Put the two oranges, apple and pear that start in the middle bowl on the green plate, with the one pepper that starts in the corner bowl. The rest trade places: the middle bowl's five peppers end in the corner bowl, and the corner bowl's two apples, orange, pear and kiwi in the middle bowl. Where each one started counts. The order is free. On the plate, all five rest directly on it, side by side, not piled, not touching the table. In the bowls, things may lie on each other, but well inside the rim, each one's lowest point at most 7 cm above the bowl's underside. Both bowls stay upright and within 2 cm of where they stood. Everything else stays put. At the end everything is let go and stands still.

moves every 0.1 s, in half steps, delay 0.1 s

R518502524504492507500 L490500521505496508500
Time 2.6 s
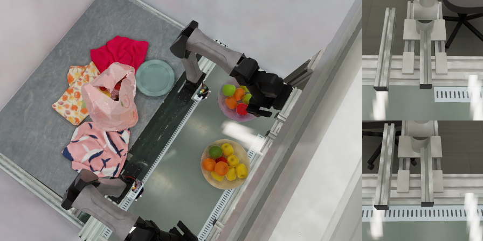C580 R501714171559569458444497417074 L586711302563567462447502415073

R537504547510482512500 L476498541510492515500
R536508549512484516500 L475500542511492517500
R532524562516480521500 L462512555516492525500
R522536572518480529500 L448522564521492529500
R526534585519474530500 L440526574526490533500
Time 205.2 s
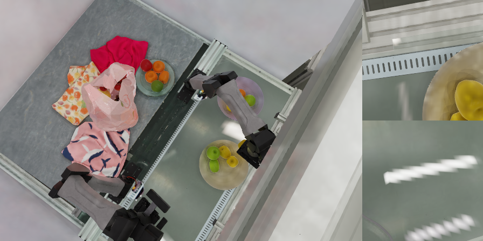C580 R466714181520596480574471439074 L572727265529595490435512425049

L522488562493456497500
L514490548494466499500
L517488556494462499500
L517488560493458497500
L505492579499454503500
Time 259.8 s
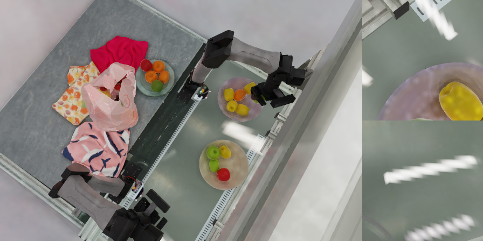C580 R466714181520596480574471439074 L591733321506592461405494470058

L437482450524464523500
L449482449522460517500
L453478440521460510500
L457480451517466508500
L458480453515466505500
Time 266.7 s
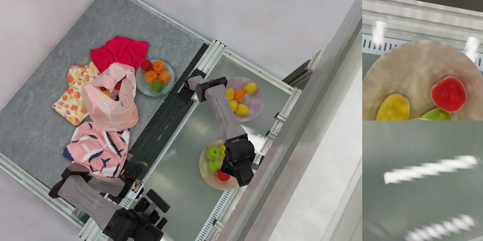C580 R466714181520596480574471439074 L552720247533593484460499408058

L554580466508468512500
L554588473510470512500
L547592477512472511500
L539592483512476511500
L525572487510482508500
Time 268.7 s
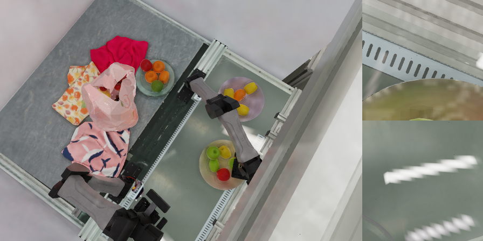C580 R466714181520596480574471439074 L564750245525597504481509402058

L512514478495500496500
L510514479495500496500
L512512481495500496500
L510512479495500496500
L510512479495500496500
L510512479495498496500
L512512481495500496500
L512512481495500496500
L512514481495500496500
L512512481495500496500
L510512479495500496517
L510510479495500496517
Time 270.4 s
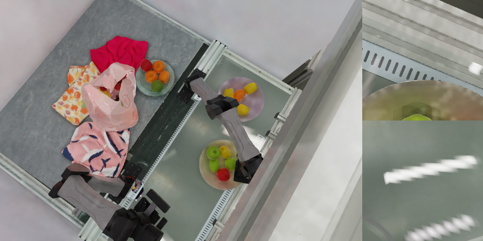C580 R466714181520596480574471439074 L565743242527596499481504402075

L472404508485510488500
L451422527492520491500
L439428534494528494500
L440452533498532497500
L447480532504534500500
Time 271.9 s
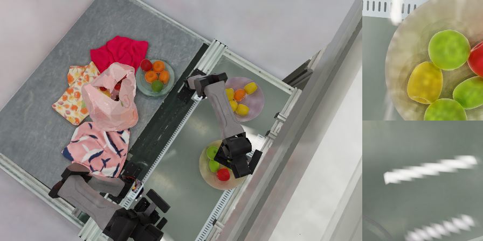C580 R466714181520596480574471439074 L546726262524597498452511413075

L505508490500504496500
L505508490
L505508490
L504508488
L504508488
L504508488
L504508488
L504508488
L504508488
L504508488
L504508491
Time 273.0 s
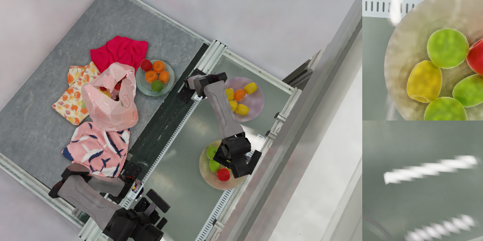C580 R466714181520596480574471439074 L545726262525597498451511413075

L503508493
L503508498
L504506500
L503506501
L503506501
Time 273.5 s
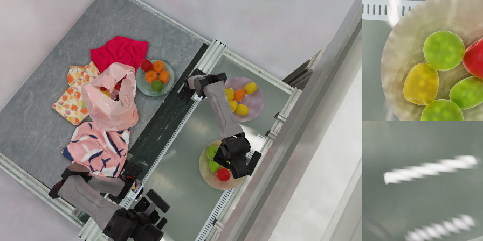C580 R466714181520596480574471439074 L545726261525597497450510414075

L503506501
L503506501
L503506501
L503504501
L503504501
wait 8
L517528494515506502500
L535550487527512502500
L531544490524510501500
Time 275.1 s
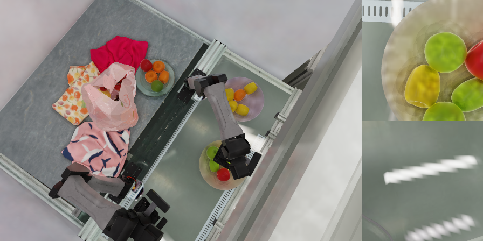C580 R466714181520596480574471439074 L547729260526597499449513415075

L528546499520508502500
L525538506513506501500
L532548498508506502500
L530548495507504500500
L528562499
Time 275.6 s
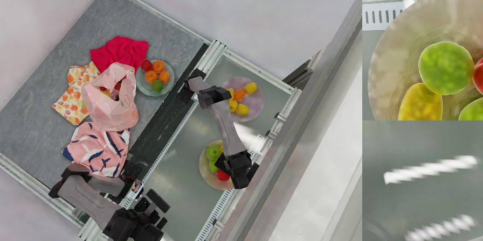C580 R466714181520596480574471439074 L551741257524597509443522421075

L524564504503500501500
L519548504
L523540499
L522538498
L518532498
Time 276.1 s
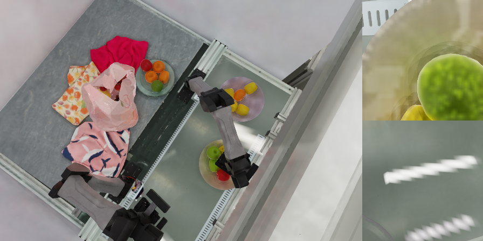C580 R466714181520596480574471439074 L553752259524596513442525422075

L518526498
L517522496
L516522499
L507500496494496502500
L502482492492496503500
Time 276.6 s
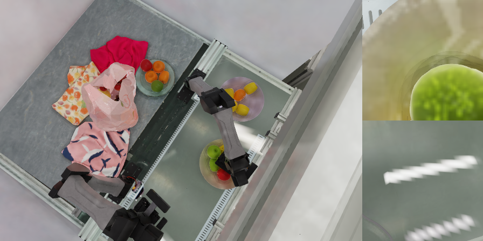C580 R466714181520596480574471439074 L554757259524596512441525423075

L502482492492496503500
L502482492492496503500
L502482492492496503500
L502482492492496503500
L502482492492496503500
L502482492492496503500
L502482492491496501500
L503484493493496500500
L501486494
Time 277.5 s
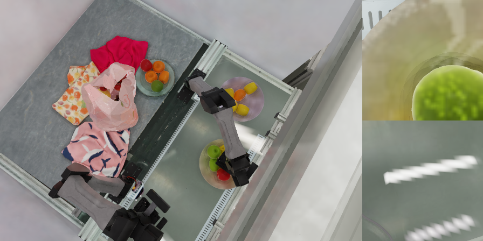C580 R466714181520596480574471439074 L554757259523597511442523422075

L501486494
L502486496
L502486496
L502488496
L502488496
L502488496
L502488496
L502488496
L502488496
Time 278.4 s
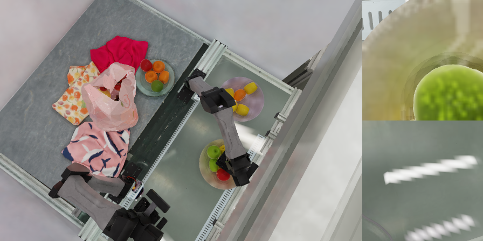C580 R466714181520596480574471439074 L554756259523597511442522422075

L502490496
L501492497
L501494497
L499494498
L499494498
L499494498
L498494497
L499494498
L499494498
L499494498
L499494498
L499494498499500498494
L499494498499500498494
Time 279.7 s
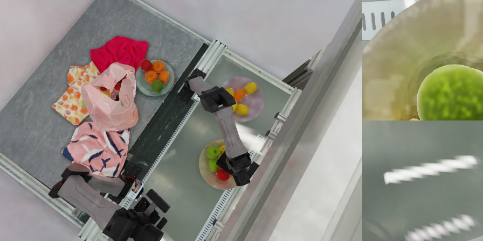C580 R466714181520596480574471439074 L554756259523597510443522421072

L499494498500500500488
L499494498500500500488
L492466495497500499488
L486438497497500499488
L481414500497500499494
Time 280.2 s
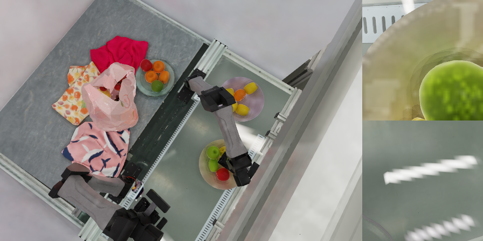C580 R466714181520596480574471439074 L555752257524597507443520420052

L477400508500500500488
L483394532501500502494
L488392552502500506494
L498420582508496509494
L506444596510494512504
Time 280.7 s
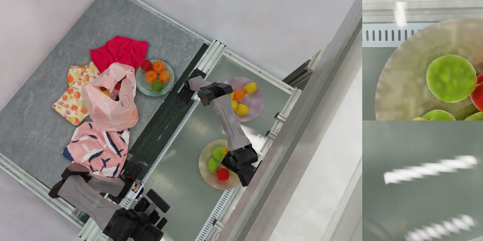C580 R466714181520596480574471439074 L555733256526597499445514417051

L516468608513490513500
L519486609513490513500
L522494602508492512500
L516498582504496510500
L513498580501496509500
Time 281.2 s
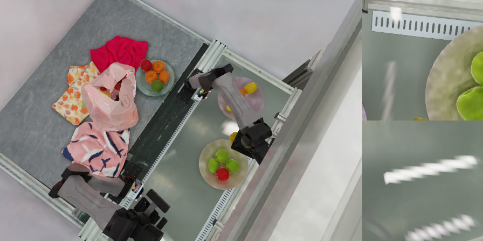C580 R466714181520596480574471439074 L562723274524597499456510411051

L511498576500496507500
L510502579501496509500
L512504582498494508500
L513506584498492508500
L510508583498492508500
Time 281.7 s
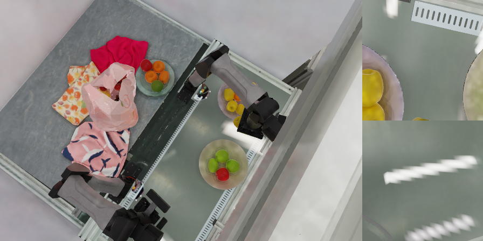C580 R466714181520596480574471439074 L566719291521598498466506406051

L514508581495490508500
L517508579495488508500
L519510578494488509500
L522510576493488507500
L521512570493490507500
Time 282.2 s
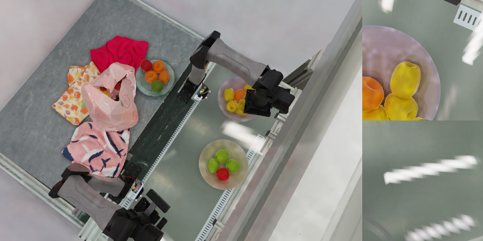C580 R466714181520596480574471439074 L571716310521598495483499401051

L518512558494492506500
L513512544496498505500
L509514532496500505500
L505516527497502507500
L504516526497502507500
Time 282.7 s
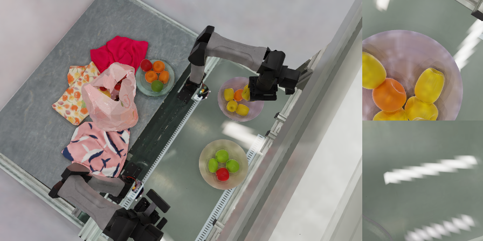C580 R466714181520596480574471439074 L575715320522597493493494400051

L501518521499502506500
L500518519499502506500
L500516514499504506500
L501516516499504506500
L501518513502504506500
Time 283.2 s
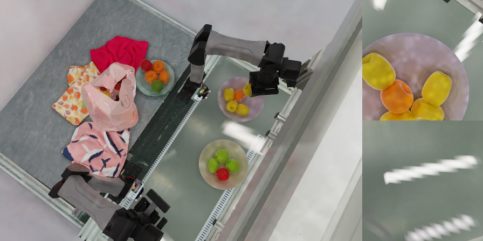C580 R466714181520596480574471439074 L576714324523597491497492400051

L498520508504504510500
L495522503506504513500
L494522502506504513500
L494522502506504513500
L494522502506504513500
L495522503506504513500
L495522503506504513500
L495522503505504511500
L494520502505504511500
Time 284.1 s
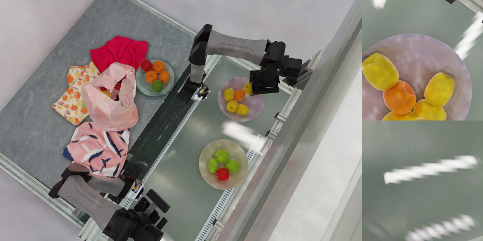C580 R466714181520596480574471439074 L577714326522597491498491400051

L494518502505504511500
L494518502505504511500
L493518504505504511500
L493518504505504511500
L492518503505504511500
L494518502505504511500
L494518502505504511500
L492518503505504511500
L517536496509506514500
L542552488511508514500
L554558485514508515500
L562564482513508513500
L566564477513508509500
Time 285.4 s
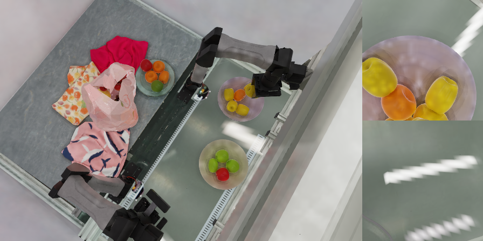C580 R466714181520596480574471439074 L581720324514599494498494400051

L569570475513506506500
L555556482512504504500
L543566485510504505500
L536574489511504507500
L535590487514504510500
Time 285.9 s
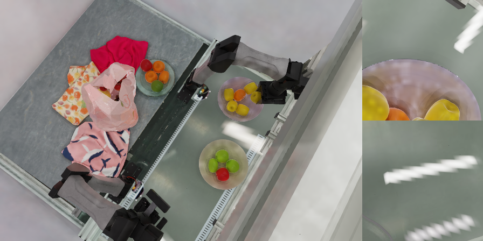C580 R466714181520596480574471439074 L589731321508600498496498400051

L527582490514504510500
L517580494510504508500
L511572498508502505500
L504574500508502505500
L501568502508502505500
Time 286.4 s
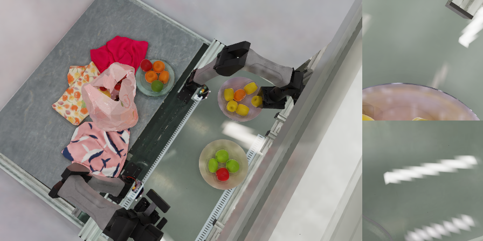C580 R466714181520596480574471439074 L593741319504600500495500400051

L501566502508502505500
L499560503508502505500
L498558501508502505500
L497558502508502505500
L495554503509502506500
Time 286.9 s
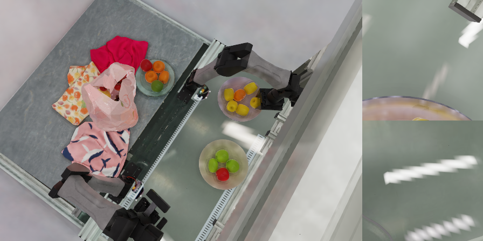C580 R466714181520596480574471439074 L593747319504600500495500400051

L495538503506502506500
L495524503505502504500
L493522504505502504500
L493522504506502506500
L493522504506502506500
L493522504506502506500
L493522504506502506500
L493522504506502506500
L493522504506502506500
L492520503505502504500
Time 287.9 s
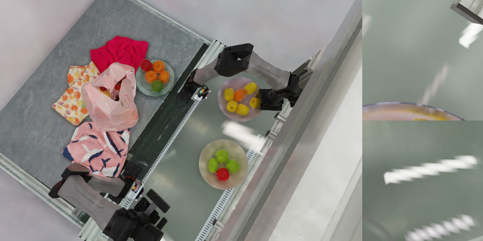C580 R466714181520596480574471439074 L594749319504600500495501400051

L492518503503502505500
L496512500
L502506499
L502504499
L502504499
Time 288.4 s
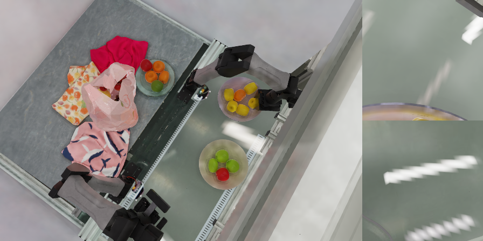C580 R466714181520596480574471439074 L593751319502600502495502400051

L502504499
L502504499
L502504499
L502504499
L502504499
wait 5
L502500499499502498514
L502498499499502498513
L502468499500502496510
L497436502501504497500
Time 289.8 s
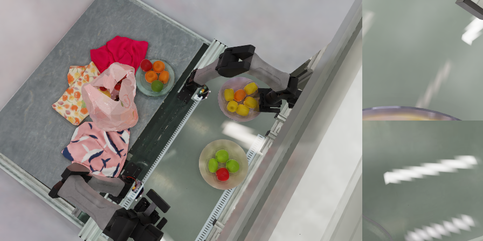C580 R466714181520596480574471439074 L593751319503600502495502400065

L495406503
L492378505500504496500
L473362513497492495500
L448356523494478499500
L428378536493464497500
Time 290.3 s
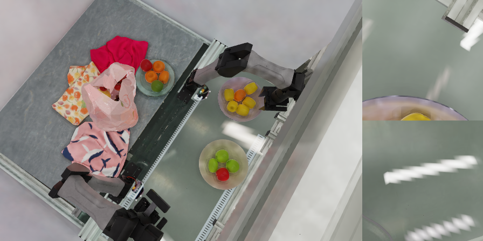C580 R466714181520596480574471439074 L596740318507600501494501400064

L421402543490452492500
L412434551491444494500
L408458549492442498500
L434472530492456498500
L447476522491460496500
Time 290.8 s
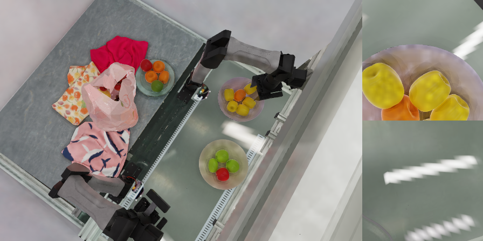C580 R466714181520596480574471439074 L583728326511599500519498402064

L456478516491464494500
L457480518491464494500
L465478513492470491500
L472478508492472491500
L477482508492476491500
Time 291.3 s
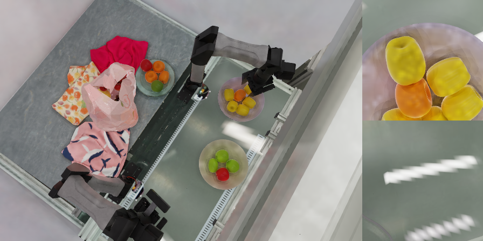C580 R466714181520596480574471439074 L575728330511599501535497407064

L477484508493478493500
L477484508493478493500
L477482505493480493500
L482482505493482493500
L484482505495488496500
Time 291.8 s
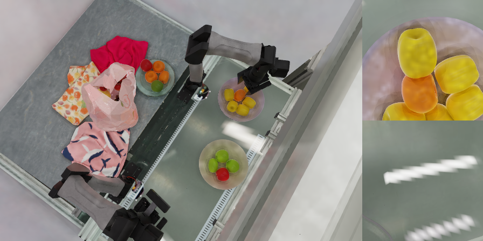C580 R466714181520596480574471439074 L572729331512599501544495410064

L487484506498492501500
L489484505
L488484503
L488484503
L488484503
L488482503
L488484503
L488484503
L488484503
L488484503
L488484503
L488484503
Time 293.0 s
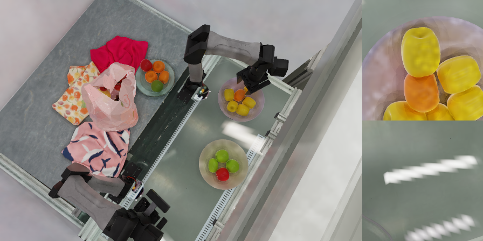C580 R466714181520596480574471439074 L571729331512599501546495411064

L491484501
L496484500
L499488498
L502492499
L502494499
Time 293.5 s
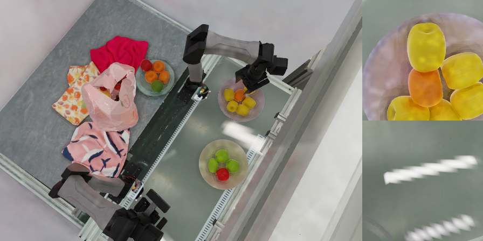C580 R466714181520596480574471439074 L569728332511599501548496412064

L503494498
L503494498
L503494498
L503494498
L503494498
L502494499
L501496497
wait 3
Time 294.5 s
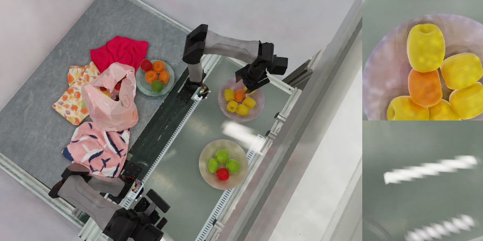C580 R466714181520596480574471439074 L570727332512599501548495412064

hold
L501506494497514492511
L502512492496526483511
L503524493498540478506
L506540498502548477500
L513552499505554478500
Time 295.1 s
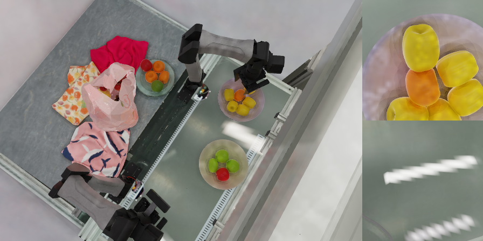C580 R466714181520596480574471439074 L568727332519598499540491409075

L519558497507556477500
L528570496507556474500
L536578496508558471500
L539590494507544481500
L542594492505532490500
